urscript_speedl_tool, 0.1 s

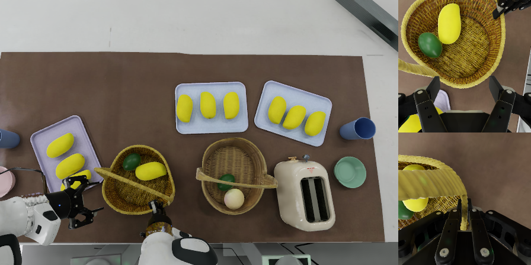R -120 777 -141, -13 94 31, 36 33 -87, 11. L -308 704 -95, 45 89 8, 25 -3 -97, 78. Camera 851, 2 99 16, 100 -2 0

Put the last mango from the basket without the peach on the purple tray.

speedl(in_tool([0.000, 0.000, 0.000, 0.00, 0.00, 0.00]), a=5) # right
rq_move(254) # right
speedl(in_tool([0.160, -0.018, 0.149, 0.28, 0.05, 0.26]), a=5) # left
rq_move(26) # left
